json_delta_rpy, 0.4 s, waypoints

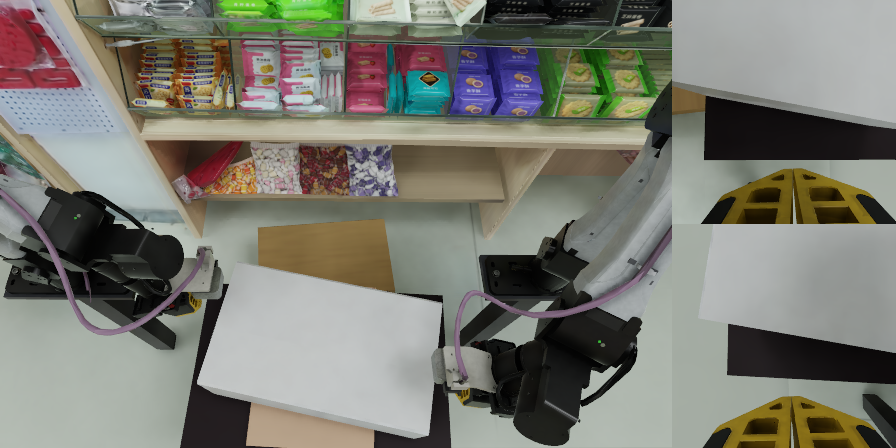R -188 -231 538, -11 45 -89, 99 0 -13, 0. L -51 190 529, -12 -43 -90, -99 0 13, 0. Camera -276 -25 1260, 45 -2 -89, 0 -100 2

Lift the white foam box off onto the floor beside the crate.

{"right": {"position": {"x": 4.1, "y": 6.8, "z": -66.3}, "rotation": {"roll": -0.2, "pitch": 0.1, "yaw": 0.7}}, "left": {"position": {"x": -3.3, "y": -11.9, "z": -60.6}, "rotation": {"roll": -0.5, "pitch": 0.3, "yaw": 0.0}}}
